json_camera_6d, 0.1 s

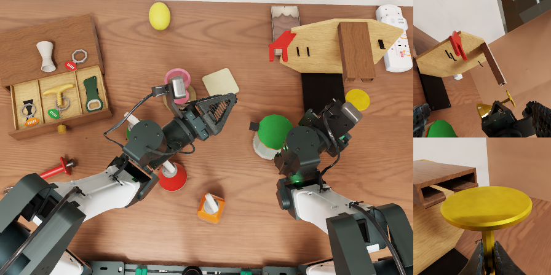R 298 -59 747, 75 -62 26, 67 71 -24, 8. L 34 -76 715, 78 -60 16, 27 9 -96, 85. Camera 869, 0 -32 -95
{"right": {"position": [0.298, -0.059, 0.747], "rotation": [0.036, -0.349, -0.937, 0.666, 0.707, -0.238], "gripper": 0.008}, "left": {"position": [0.034, -0.076, 0.715], "rotation": [-0.563, -0.792, -0.236, 0.271, 0.093, -0.958], "gripper": 0.085}}

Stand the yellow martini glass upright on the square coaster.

{"right": {"position": [0.272, -0.040, 0.731], "rotation": [0.215, -0.273, -0.938, 0.750, 0.661, -0.020], "gripper": 0.000}, "left": {"position": [0.040, -0.080, 0.713], "rotation": [-0.574, -0.786, -0.229, 0.260, 0.090, -0.961], "gripper": 0.085}}
